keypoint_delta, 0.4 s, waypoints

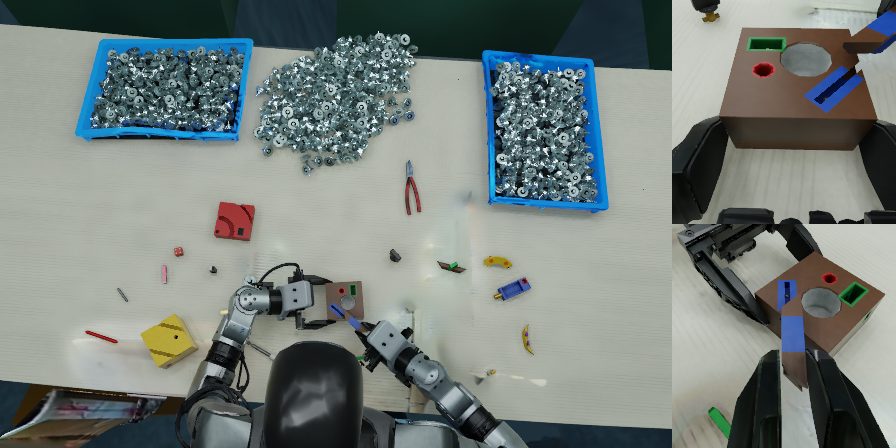R 61 1105 149, -66 51 56, 65 1 76, 13. L -4 1141 208, 91 40 7, 7 1 -100, 72. Camera 1158, 1 95 31, 100 -1 0

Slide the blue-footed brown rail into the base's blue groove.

R499507501511500511494499492 L500500500497500541503501459
